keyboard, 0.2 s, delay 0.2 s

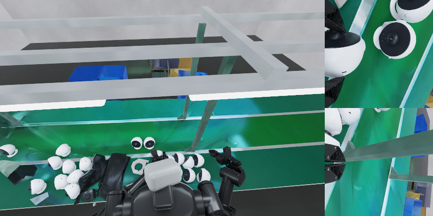R 402 1092 464, -39 59 71, 89 3 46, 0. L -47 1241 495, -7 72 69, 91 -24 34, 87. Camera 1319, -1 75 66, 100 1 0

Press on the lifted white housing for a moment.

L> a2 r23 w4 e3 x41
